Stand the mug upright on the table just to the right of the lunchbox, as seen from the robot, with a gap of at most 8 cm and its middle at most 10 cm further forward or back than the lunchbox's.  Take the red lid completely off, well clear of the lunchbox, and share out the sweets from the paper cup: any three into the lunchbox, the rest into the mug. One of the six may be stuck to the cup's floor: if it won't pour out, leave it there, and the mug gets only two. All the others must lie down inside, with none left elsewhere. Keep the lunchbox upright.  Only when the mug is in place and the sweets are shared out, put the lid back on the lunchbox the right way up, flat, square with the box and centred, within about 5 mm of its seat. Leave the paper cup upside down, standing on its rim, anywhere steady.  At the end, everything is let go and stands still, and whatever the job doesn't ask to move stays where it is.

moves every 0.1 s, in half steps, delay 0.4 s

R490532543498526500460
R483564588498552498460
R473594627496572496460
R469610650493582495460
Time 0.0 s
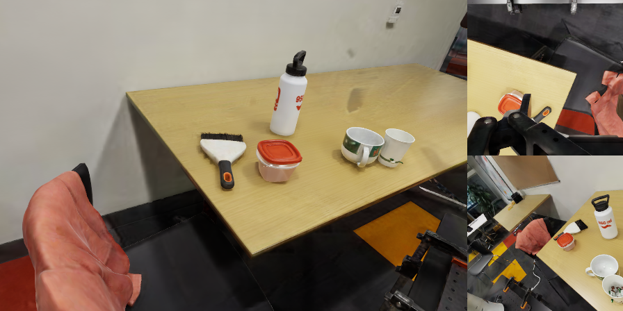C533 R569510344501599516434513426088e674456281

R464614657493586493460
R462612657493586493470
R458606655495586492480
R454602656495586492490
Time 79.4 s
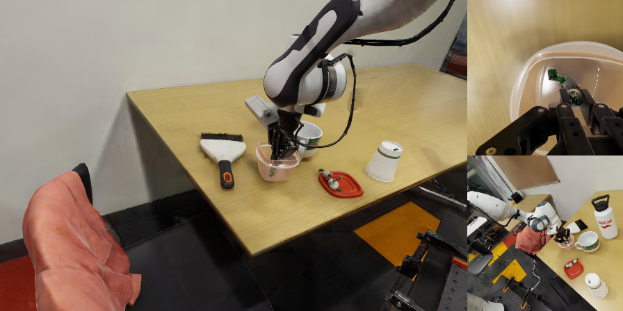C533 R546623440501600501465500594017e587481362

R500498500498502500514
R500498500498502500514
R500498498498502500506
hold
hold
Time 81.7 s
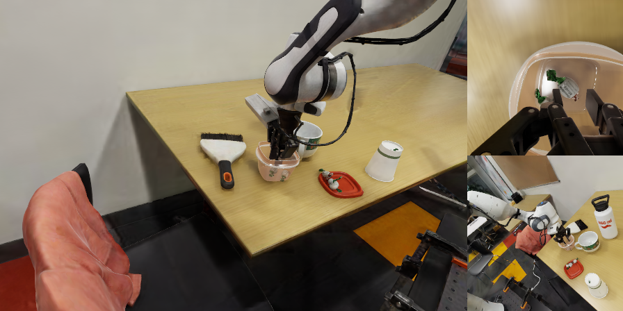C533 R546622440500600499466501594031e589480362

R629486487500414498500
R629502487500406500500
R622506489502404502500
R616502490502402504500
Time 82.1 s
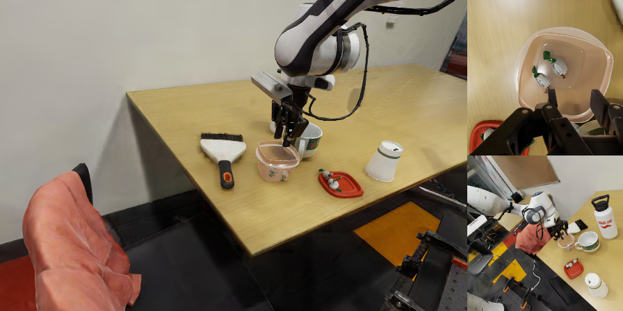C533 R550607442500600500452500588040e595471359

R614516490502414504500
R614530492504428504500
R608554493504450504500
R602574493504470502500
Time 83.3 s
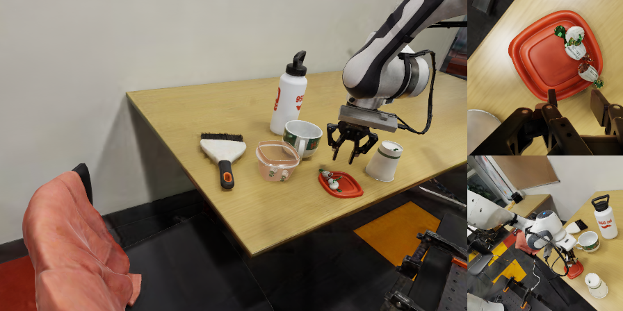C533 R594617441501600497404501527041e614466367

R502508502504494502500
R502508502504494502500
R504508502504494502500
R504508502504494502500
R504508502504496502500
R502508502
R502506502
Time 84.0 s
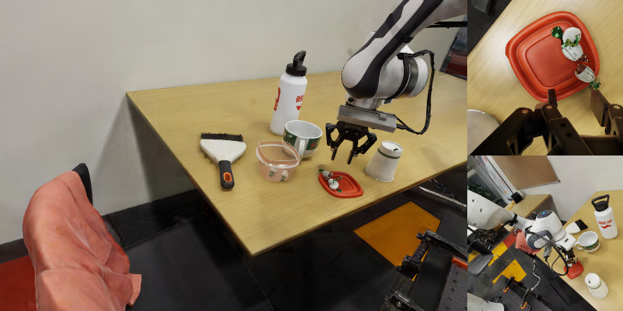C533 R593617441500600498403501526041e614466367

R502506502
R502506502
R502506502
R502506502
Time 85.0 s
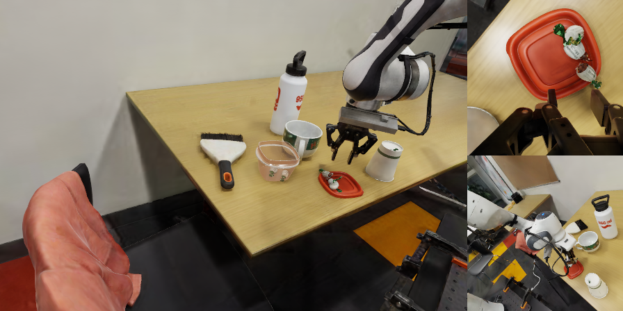C533 R593617442500600500403500524041e614466367

R488514477500500500506
R478524458500500500506
R477524456
R475526454
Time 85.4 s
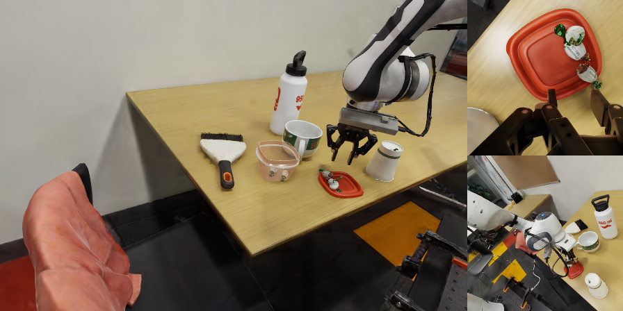C533 R593618442500600500403500524041e614466368

R478524460
R483520470
R488522481
R493524491502506498500
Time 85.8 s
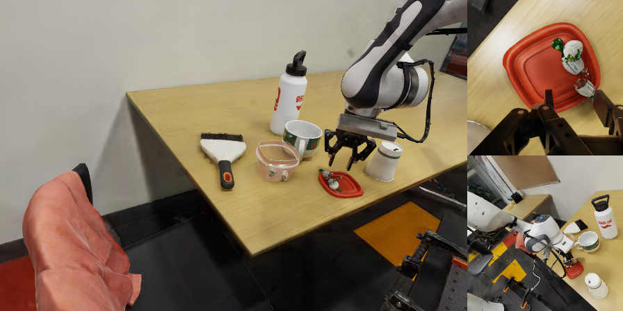C533 R591621437499600500403499523047e613467368

R494524497502506498500
R496524496500506498500
R494522497500506498500
R492522499
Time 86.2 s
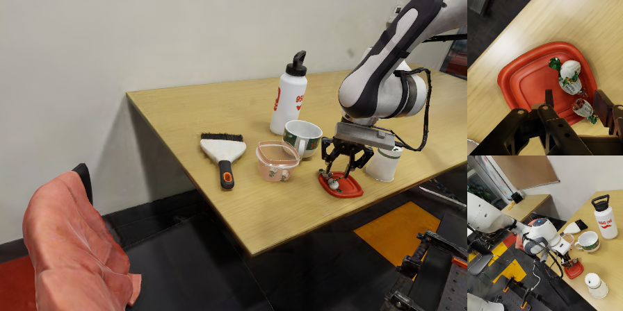C533 R589624433499600500402499521047e611468368

R492520501
R492518501
R490514503
R490508505
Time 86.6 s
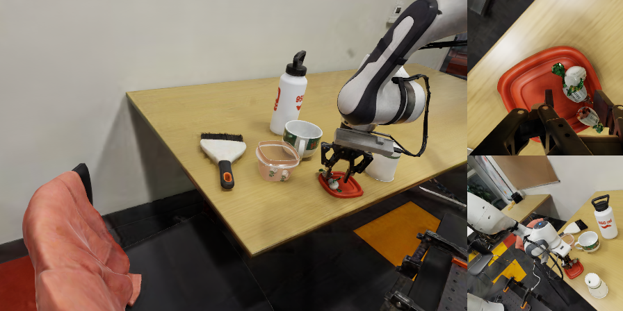C533 R590627432500600500402500522047e611470369

R491504507
R491502507
R491502507
R491502507
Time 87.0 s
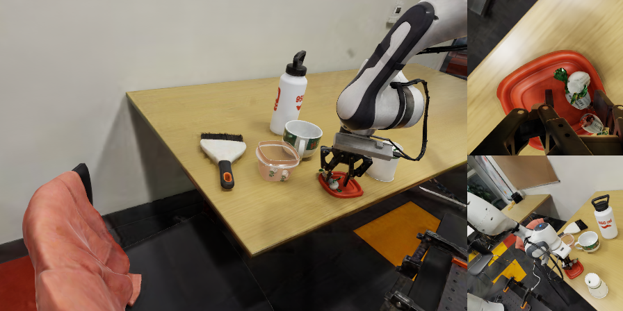C533 R590629431500600500402500522047e610471370

R490502505
R494502503
R496502498
hold
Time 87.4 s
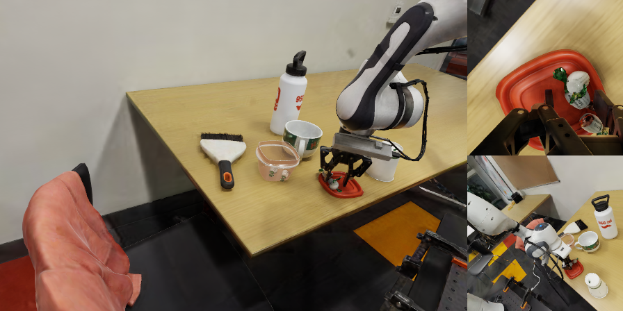C533 R590630431500600500403500522047e610471370

hold
hold
R500500500500500500460
R500500500500500500460
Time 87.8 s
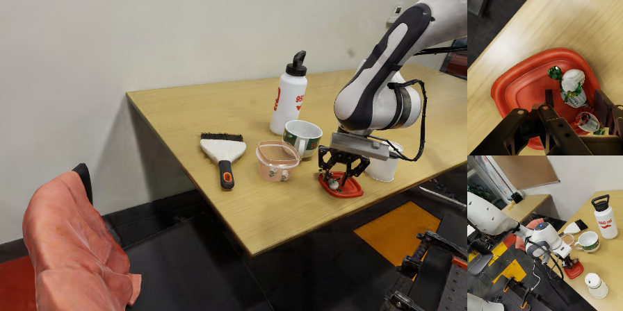C533 R589630432500600500403500524047e609472370

R500500500500500500460
R500498500500500500467
R500498500500500500476
R500498500500500500480
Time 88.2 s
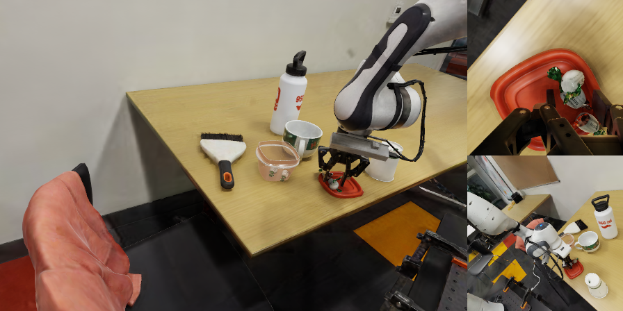C533 R589630432500600500403500524039e609472370

R500466504500500500480
R499432508500500500480
R493398531
R491374549
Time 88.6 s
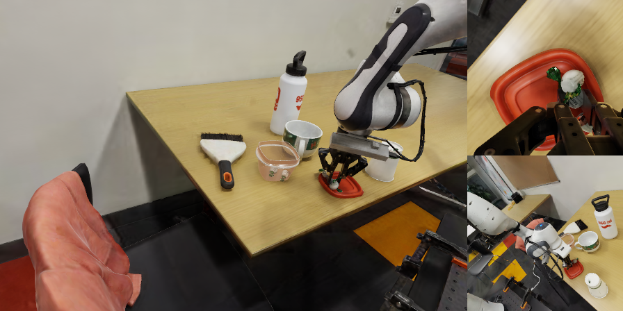C533 R589630432500600500403500524021e609471370

R496396541
R504432522
R512468501495498494490
R517490490495498492490
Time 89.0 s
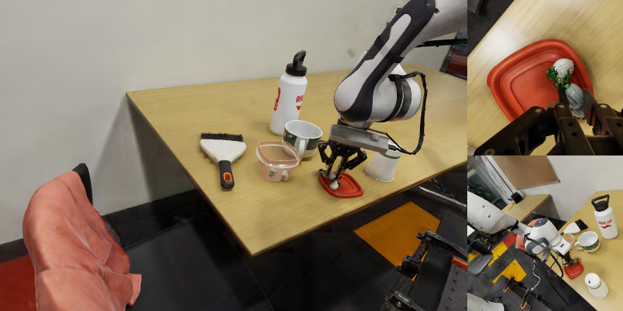C533 R587623436499600501403498524021e610469368

R517496490495498492490
R515494492497498494490
R515494492497498494490
R516494494497498494490
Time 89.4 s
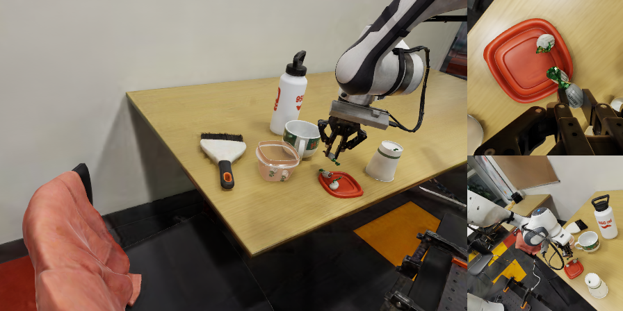C533 R585613441497600501403497525021e612464365

R516494494497498494490
R516494494497498494490
R516494494497498494490
R516494494497498494490
R514494495
R508492495
R504492498
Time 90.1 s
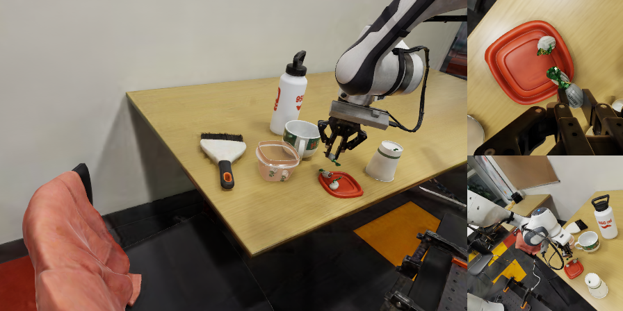C533 R585613440498600501403498525021e612464364

R502492498
R502492498
R502492498
R502492498
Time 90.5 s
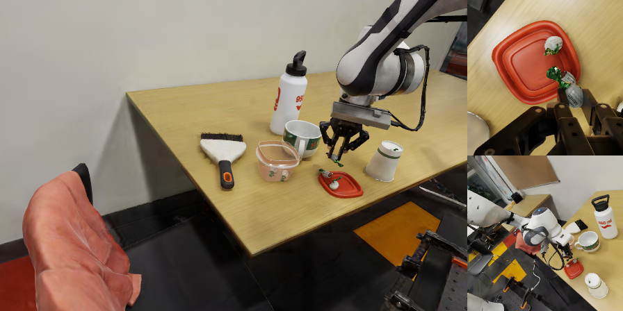C533 R587614440500600500403500524021e612464364

R500492498
R500494498
hold
hold
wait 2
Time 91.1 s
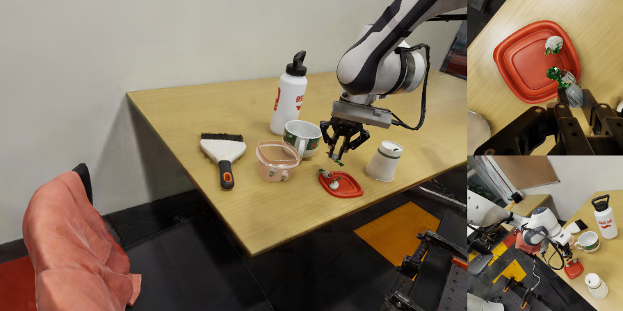C533 R587613440500600500403500524021e612464364

R484468498500492500490
R468436497500486500490
R428436499500470500490
R394448501500456502490
R371474501500446502490
R360496502500440502490
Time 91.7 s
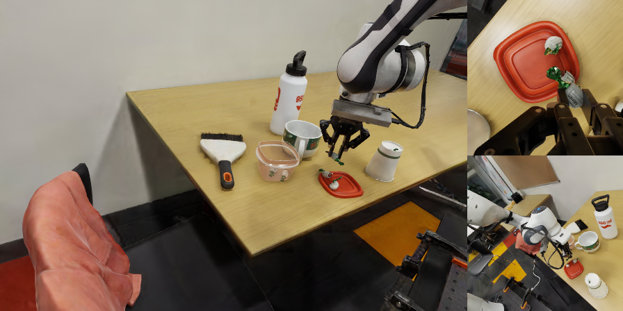C533 R586611440501600500403501522021e612463363

R358510507498438502490
R359520513498436502490
R381546518498446502490
R404570520498456502490
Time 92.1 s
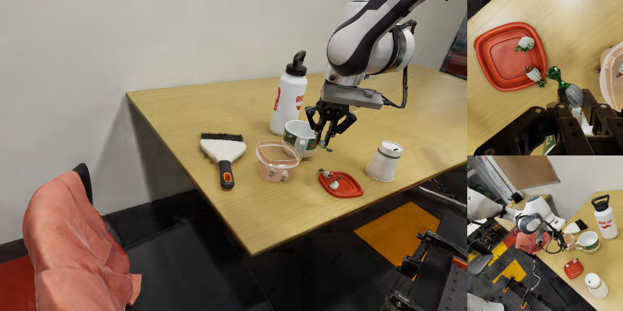C533 R571602438501600501400501503021e610461359

R440594518498470500490
R464606518498482502490
R476610519498488502490
R480608520501492506490
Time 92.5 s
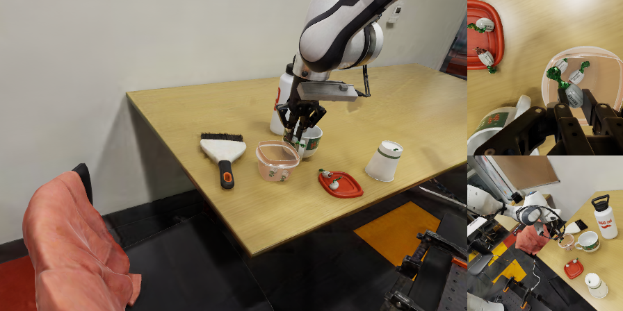C533 R552602437501600501403501476021e605465360

R480580520503492506490
R480552520503494506490
R480528520503494508490
R480514518503494508490
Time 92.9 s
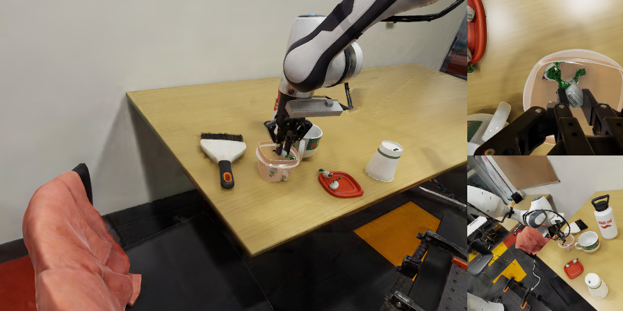C533 R549615437503600499405502468021e600473365

R484512516503494508514
R485514514501494506510
R485516512501494506510
R487516511501494506500
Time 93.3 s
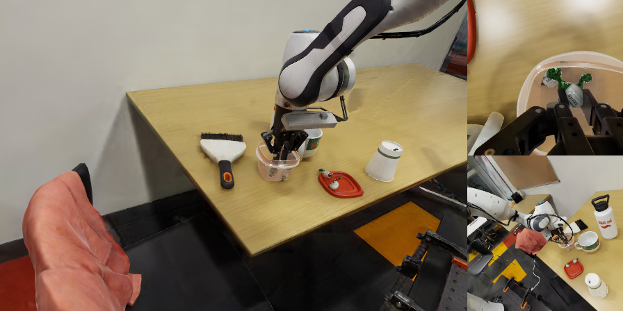C533 R548621438503600499405503468021e597478368

R487516509501494506500
R487516509501494506500
R487516509501494506500
R487516509501494506500
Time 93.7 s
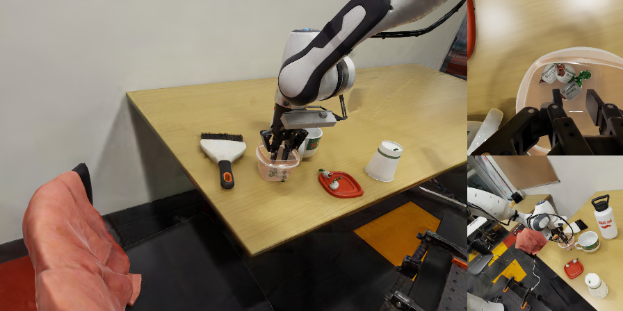C533 R548621438503600499405503468031e597478368

R487516509501494506500
R487516509501496506500
R491514507
R494510505
